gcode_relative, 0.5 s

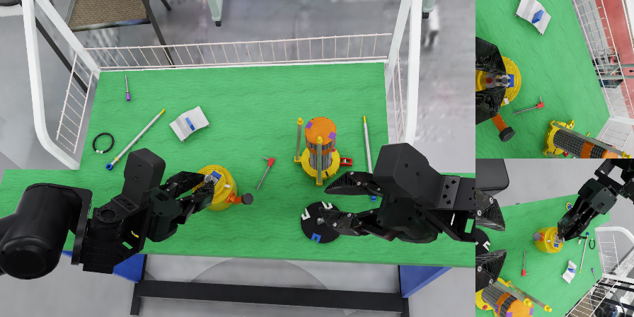R 377 -204 194, 22 73 -64, 96 -28 1, 27. L 435 19 94, 63 -36 -69, -50 -87 0, 16. Camera 160 -200 874, 38 19 -91, 10 -98 -16

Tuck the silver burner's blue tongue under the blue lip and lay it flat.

T1 G91 G1 X0.0 Y0.0 Z0.0 A0.0 B0.0 C0.0 S27.6
T2 G91 G1 X0.0 Y-0.1 Z-0.2 A-0.2 B-0.1 C0.0 S31.3
